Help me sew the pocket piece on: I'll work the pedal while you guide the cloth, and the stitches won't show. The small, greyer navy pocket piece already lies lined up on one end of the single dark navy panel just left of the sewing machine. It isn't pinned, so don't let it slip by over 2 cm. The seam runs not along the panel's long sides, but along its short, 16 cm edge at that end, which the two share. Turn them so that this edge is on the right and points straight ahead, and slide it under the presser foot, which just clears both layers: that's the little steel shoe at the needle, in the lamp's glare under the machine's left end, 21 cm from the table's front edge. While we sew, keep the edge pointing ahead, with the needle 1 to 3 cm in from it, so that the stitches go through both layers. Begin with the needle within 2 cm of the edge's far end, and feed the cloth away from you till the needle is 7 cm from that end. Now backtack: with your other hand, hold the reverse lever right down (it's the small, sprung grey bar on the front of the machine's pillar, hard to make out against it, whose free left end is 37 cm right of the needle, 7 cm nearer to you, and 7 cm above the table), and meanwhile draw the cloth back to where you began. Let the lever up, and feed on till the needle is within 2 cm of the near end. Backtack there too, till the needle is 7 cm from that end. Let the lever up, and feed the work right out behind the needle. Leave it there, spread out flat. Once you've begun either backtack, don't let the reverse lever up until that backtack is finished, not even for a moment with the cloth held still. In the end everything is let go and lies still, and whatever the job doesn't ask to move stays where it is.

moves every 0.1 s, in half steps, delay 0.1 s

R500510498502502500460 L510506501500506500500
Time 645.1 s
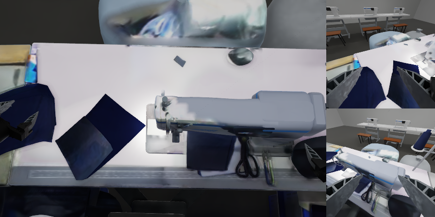C573 R597692288472558577594499535082e586665167 L400724318535557574591498458083e391682194

R500520496504502502460 L522512502500510500500
R499524494504504502460 L526514504500512500500
R501522494504504502460 L526514504500512500500
R497522494504504502464 L524514504500512502500
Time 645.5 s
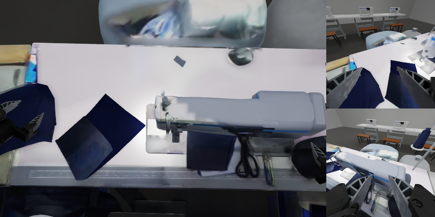C573 R597696288473556578594499533028e584666166 L404726319540557572588498452083e390682196

R500524496504504502480 L526514502500512502500
R498514498 L518508502500508500500
R500514498504502502500 L516510502500510500500
R502520496504504502500 L522512504500512500500
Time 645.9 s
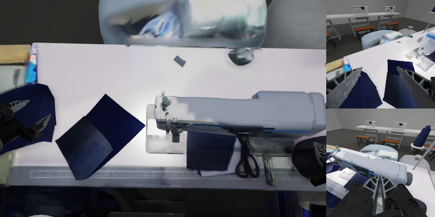C573 R596700287474554580595499532000e581667165 L409729319545557569584498446083e388681198

R502524496504504502500 L524516504500512500500
R502524496504504502500 L524516504500512502500
R502524496504504502500 L524516502500512502500
R502524496504504502500 L526514502500512500500
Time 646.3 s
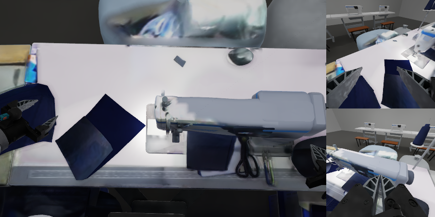C573 R596704286475551582595499530000e578669164 L414732319551557565579499439083e386680201

R502516498 L516510502500508500500
R502516498504504502500 L516510502500510500500
R502520498506504501500 L520514502500512500500
R502524496504506502500 L524516504500512502500
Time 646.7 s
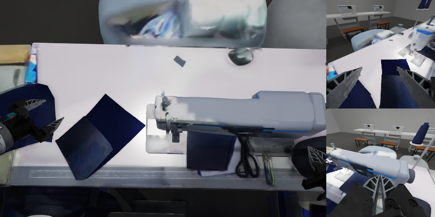C573 R596708286476549584596498528000e576671163 L418734319556557561574498433083e385680205

R502524498504506502500 L524516504500512502500
R500524498504504502500 L524514504500512500500
R502524498504504502500 L522516504500512500500
R502516498 L516510502500508502500
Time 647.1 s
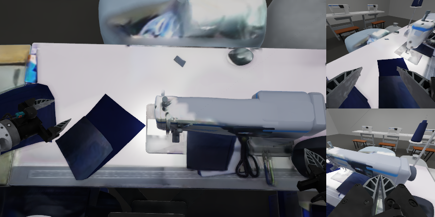C573 R596713285478546586597498525000e573673162 L423738320560557556568499427083e383679209

R502516500504502502500 L516512502500510502500
R502522500504504502500 L520514502500512500500
R502526500504504502500 L520518502500512500500
R502524500504504502500 L522516504500512502500
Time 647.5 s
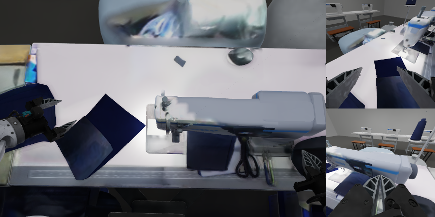C573 R596717285479544587597498524000e572675162 L427741320564557551563499422083e382679213

R502524500504504502500 L522516504500512502500
R502524498504504502500 L522516504502512500500
R502516498 L514512503502508500500
R502516500504504502500 L514510505500508500500
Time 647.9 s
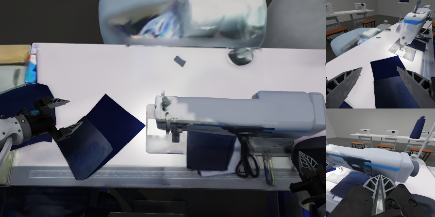C573 R596722285481541589598499522000e570677163 L431744320568558546556499417083e382681218

R502520502506504501500 L520514504500512500500
R500526502504504502500 L522518504500512500500
R500526502504504502500 L522518504500512500500
R500524502504504502500 L522518504502512500500
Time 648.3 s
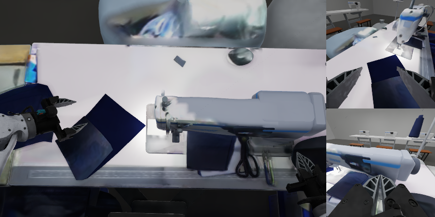C573 R596726285482539591598498520000e569679163 L435748320571558540549499413083e383683222

R502524502504504502500 L523516506502512500500
R502516502 L516510504500508500500
R502516502502504502500 L514510505500506500500
R500520502504504502500 L518518502500510500500
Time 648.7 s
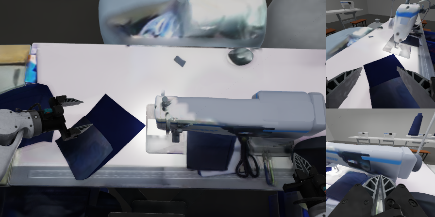C573 R596730285484536592598499518000e567682164 L439751321574558535543499410083e385687226

R500524502506504501500 L522520502502512500500
R502526504504504502500 L523518506502512500500
R502526504504504502500 L522520504500512500500
R500524504504504502500 L523520506500512498500
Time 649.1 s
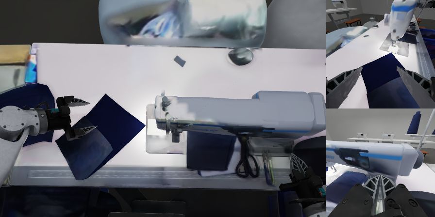C573 R596735286486533593599499516000e566685165 L443755321576558528535500406083e388690230

R500516502 L514512505500508498500
R500516504504504500500 L513512505500508500500
R500520504506504499500 L516518502502510502500
R500524504504504504500 L520522504502512500500
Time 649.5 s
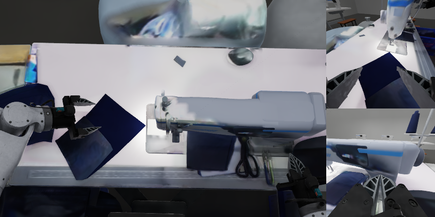C573 R596739287488531594599499513000e565688166 L446758321578558523528500404083e390693234

R503524506504504502500 L520522502500512498500
R501522506504504502500 L518518504500510500500
R501520506 L516518504500510500500
R500518504504504502500 L516516504500508500500
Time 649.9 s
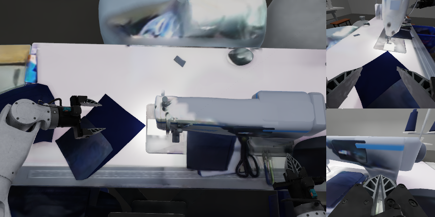C573 R596743287489528595599500511000e563691168 L450763321580558516520500402083e394697238

R500516504 L512514503500508500500
R500516504 L512512501500508500500
R501512506502502500500 L510512503500506500500
R500512504504502500500 L510512503502506500500
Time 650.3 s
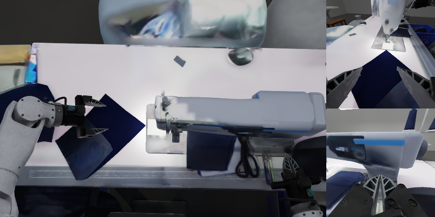C573 R596746288491527596600500510000e563693170 L452766322580559512515500401083e397698242

R500512504 L508512503500506500500
R500510504502502502500 L508510501
R500508504 L506508501502504500500
R500508502 L506508499
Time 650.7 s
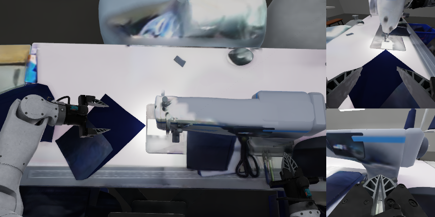C573 R596748289492525597600500509000e562695171 L453768322581558509511500401083e399699245

R500506502 L506506501500504500500
R500506502502502500500 L506506501
R498506502 L504506502500504500500
R498508502 L504506500e499494514
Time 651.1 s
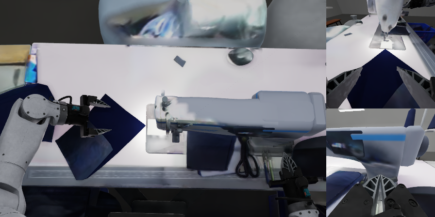C573 R596750289492524597600500508000e562696172 L454770322581558507509500400083e400700246

R500506502 L504506504500504500500e499492514
R502506502502502502500 L500506502
R502506502 L504504502500504500500
R500506502 L506506499
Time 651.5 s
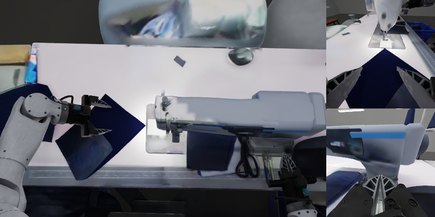C573 R596751290493523597600500507000e562697172 L455771322581559505507500400083e400699248

R498506504 L506506501
R498506504502502500500 L504506502500504500500
R500506502 L504506502
R500504500 L504502502
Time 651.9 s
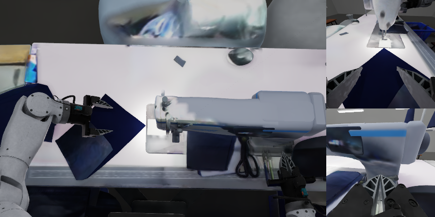C573 R596752290493523597600500507000e561698173 L456772322581558503505500400083e401700250

hold
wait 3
L498512502500500502500
L494520505
L494520505500500502500
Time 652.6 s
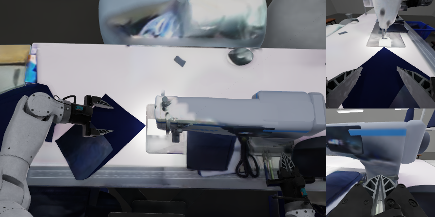C573 R596752290494522597600501506000e561698173 L456774322581559503504500400083e402700250

L494516505
L496510502
L498508502
L500510502
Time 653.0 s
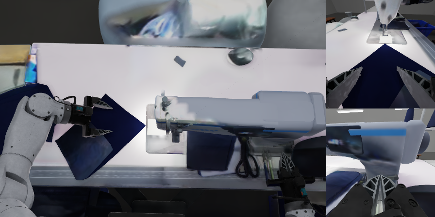C573 R596752290494522597600501506000e561698173 L455777322580560503504500400083e404701252

L502506502
L500506500
L500510500e499494508
L500508500e497492508
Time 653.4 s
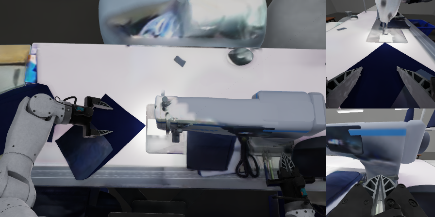C573 R596752290494522597600501506000e561698173 L455778323580559503504500400083e405701253

L494504501
L494502499
L494502499
L496502498
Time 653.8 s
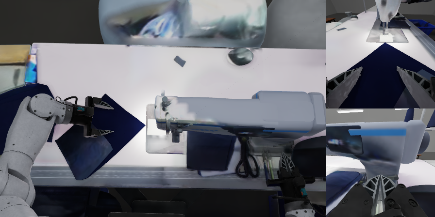C573 R596752290494522597600501506000e561698173 L455779323580559503504500400083e404700254

L496502498
L498502498
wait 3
L498506498
L498512498502500502500
L500512498
L500510498
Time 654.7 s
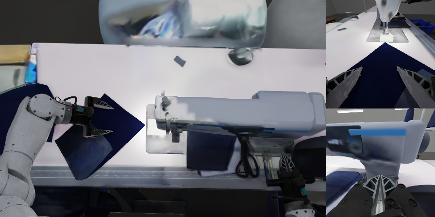C573 R596752290494522597600501506000e561698173 L455779323581559504504501400083e404700254

L500510496
L500510496
L500510496
L500510496
L500510496
L500510496
L500510496
L498510498498496502500
L496510500496492502500
L494510505496482500500
L491510507498476500500
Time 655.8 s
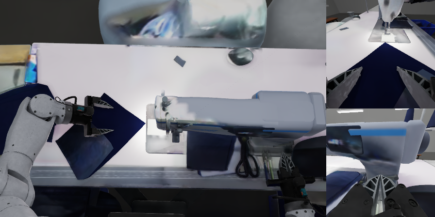C573 R596752290494522597600501506000e561698173 L455779324580559507509500400083e404700253

L488510503498476502500
L486510501498474502500
L486510501498474500500
L486512499498476500500
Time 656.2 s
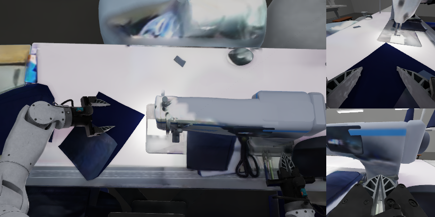C573 R596752290494522597600501506000e561698173 L454779327578558522527500404083e401701246

L484512501498476502500
L484510501496474502500
L484510500496474502500
L486512497498474502500
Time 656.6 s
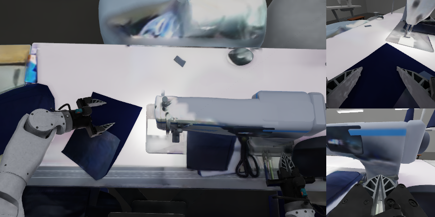C573 R596752290494522597600501506000e561698173 L452779330573558536544500410083e399701239

L486512497498474500500
L486512495498476500500
L484512496496476502500
L484512496496474502500
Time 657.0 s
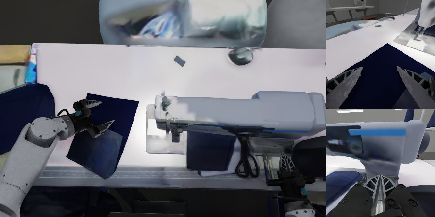C573 R596752290494522597600501506000e561698173 L450779331565557549560501420082e398702233

L483512494498474500500
L485512493498474500500
L491512493496484500500
L497512490
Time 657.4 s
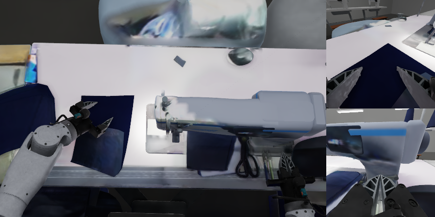C573 R596752290494522597600501506000e561698173 L447779332556557560573501431083e398702227

L497512490
L497512490
L497512490
L497512490
L497512490
L497512490
L495512490496494500500
L493514491496490500500
L489514491498480500500
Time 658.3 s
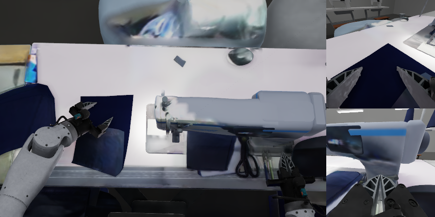C573 R596752290494522597600501506000e561698173 L447779332554557562575500434083e398702225

L485514489496472502500
L485514485496472500500
L485514485496472500500
L485514485496472500500
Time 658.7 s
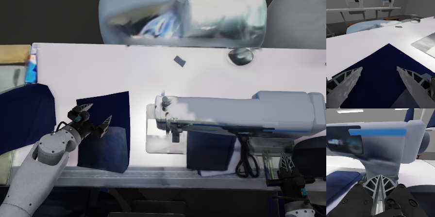C573 R596752290494522597600501506000e561698173 L444779332542557571586501449083e400704220

L486514483496472500500
L484514483496472500500
L486514483496472498500
L486514481496470498500
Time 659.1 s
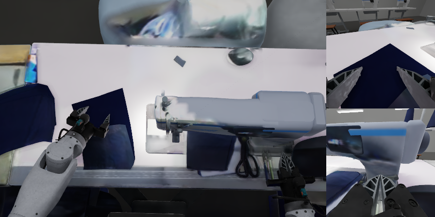C573 R596752290494522597600501506000e561698173 L441779331527556578594501467083e404706214

L486514481496470500500
L488514481496472498500
L488514479496472498500
L488514479496472500500
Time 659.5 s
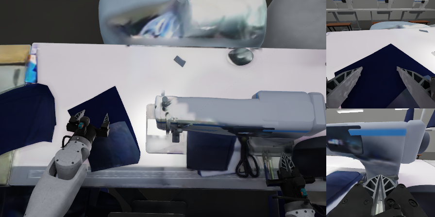C573 R596752290494522597600501506000e561698173 L439779330511556582599501487083e411709209

L490514479496472498500
L490514479496472498500
L492514477496470498500
L494516476496472498500
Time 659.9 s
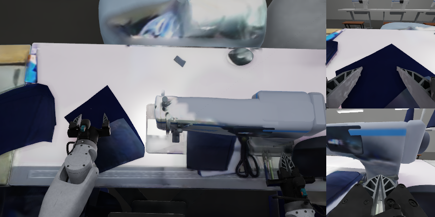C573 R596752290494522597600501506000e561698173 L436779328494556583600501507083e419712205

L494516478496474498500
L496516480496482498500
L496516480496482498500
L494516476496478498500
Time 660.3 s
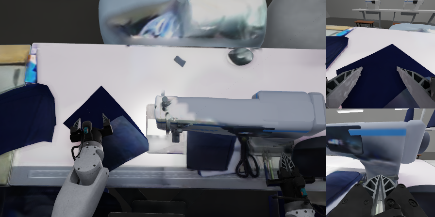C573 R596752290494522597600501506000e561698173 L435779326481555581597501523083e426714203

L496516480496482498500
L499516484496492498500
L499516488
L499516488
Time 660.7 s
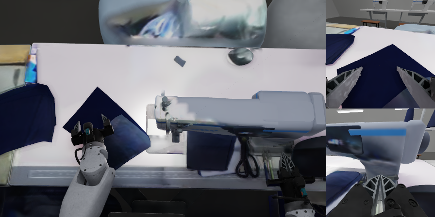C573 R596752290494522597600501506000e561698173 L434779325474555579595501531083e430715203

L499516488
L499516488
L499516488
L499516488
L499516488
L499496490
L499476492
L502474502498514498500
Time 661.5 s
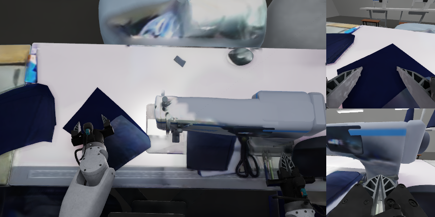C573 R596752290494522597600501506000e561698173 L435778323474557578595501531083e429714202

L501478516502532498500
L495488514502538502500
L495488514502536502500
L499490514500536502500
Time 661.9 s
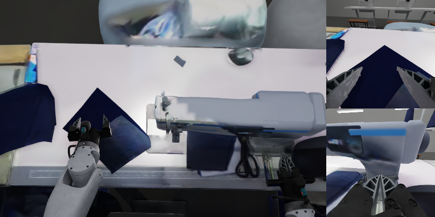C573 R596752290494522597600501506000e561698173 L437775325493558581600500508083e419711202

L498490516500538502500
L498490518502538500500
L496488520502536502500
L498488520502536502500
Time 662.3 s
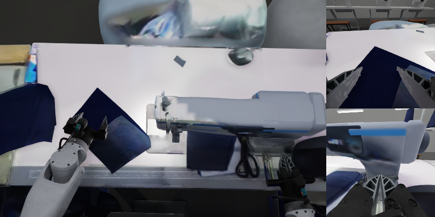C573 R596752290494522597600501506000e561698173 L439775327517559579598500479083e407706207

L502488522502538500500
L502492522502538500500
L500492524502538502500
L500494522502538502500
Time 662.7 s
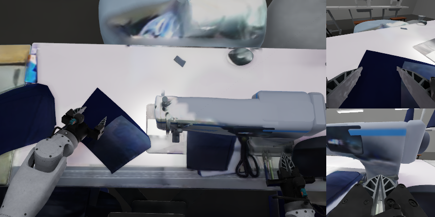C573 R596752290494522597600501506000e561698173 L440775329539559571588499452083e398701215

L502492524502536500500
L502494522502536500500
L502494524504538502500
L502496524502534502500
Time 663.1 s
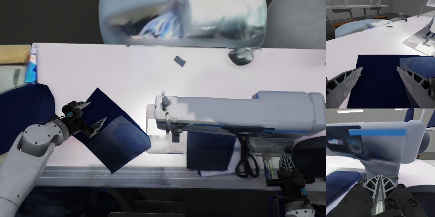C573 R596752290494522597600501506000e561698173 L442775331558559557570499429083e395699226

L502494524502530500500
L504494520504522498500
L506496520502522498500
L509498515502530500500
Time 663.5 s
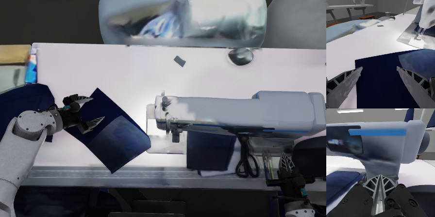C573 R596752290494522597600501506000e561698173 L442776333568559543554499416083e396699237

L506492522504524500500
L506492518502510498500
L507494511
L507494505
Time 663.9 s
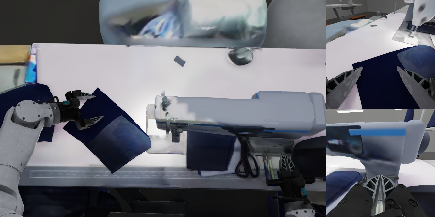C573 R596752290494522597600501506000e561698173 L442776335573559534543499409083e399699245

L507494505
L505494506
L506492503
L504494504
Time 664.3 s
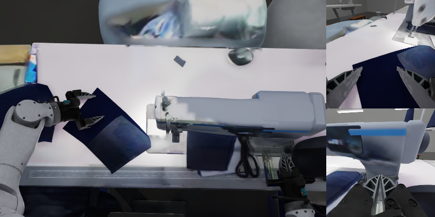C573 R596752290494522597600501506000e561698173 L443776335573559534542499409083e399700245

hold
hold
hold
L500506500
L500512496
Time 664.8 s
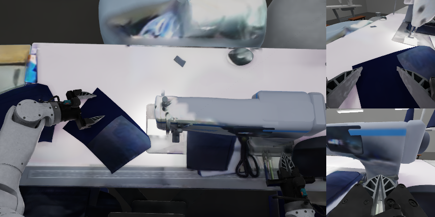C573 R596752290494522597600501506000e561698173 L443776335574559534542499409083e399700245

L502514496
L502512496
L504512498
L502512498
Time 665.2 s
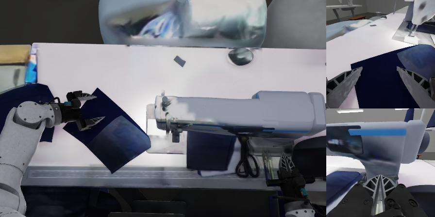C573 R596752290494522597600501506000e561698173 L443778335574558534542499409083e400700246

L502508500
L500508500
L502512500
L502512498
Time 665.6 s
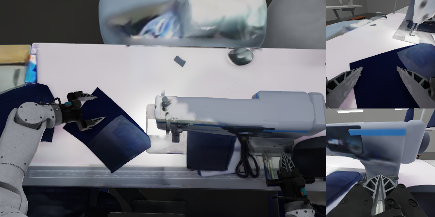C573 R596752290494522597600501506000e561698173 L443779335574558534542500409083e401701246

L499510494
L499510492
L499510492
L499510492
L499510492
L499510492
L499510492
L499510492
L499512484498494502500
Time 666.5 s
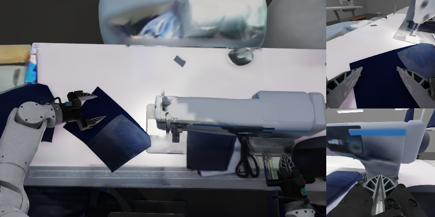C573 R596752290494522597600501506000e561698173 L444779336574557535542500409083e401701246

L500514476496488500500
L498514456496478500500
L495514442496472500500
L498514432496472498500
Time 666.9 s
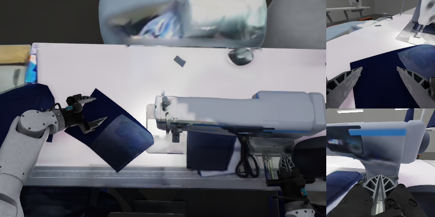C573 R596752290494522597600501506000e561698173 L444779333569557545554500416083e398701237

L498514434496470500500
L500514434496470500500
L502514432496472498500
L504516433496472498500
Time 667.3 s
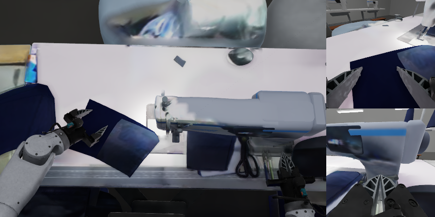C573 R596752290494522597600501506000e561698173 L443779323557555560572500431083e395699221

L506516435496470500500
L510516435496470498500
L512516433496470498500
L510516435496470498500
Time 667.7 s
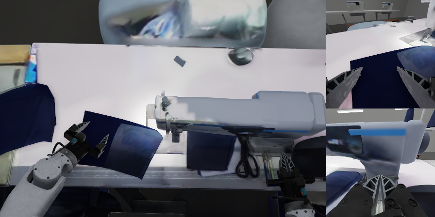C573 R596752290494522597600501506000e561698173 L443779314542554573586501450083e396697207

L514516434496470498500
L514516436496470498500e546504431
L516516436496470498500e552504433
L516516438496470498500
